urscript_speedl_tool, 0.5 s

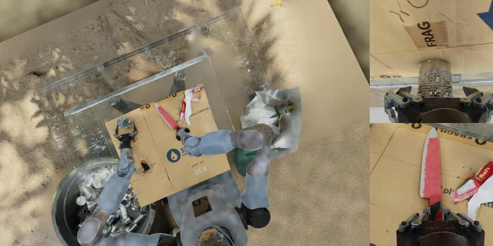R -43 1363 29, -28 91 31, 75 0 66, 23. L -374 1330 62, -18 50 85, -98 0 -20, 103. Camera 1380, 0 100 5, 100 0 0

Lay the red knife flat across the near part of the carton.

speedl(in_tool([0.009, 0.000, -0.019, 0.00, 0.00, 0.00]), a=5) # right
rq_move(255) # right
speedl(in_tool([-0.008, -0.001, -0.045, 0.00, 0.00, 0.00]), a=5) # left
rq_move(0) # left
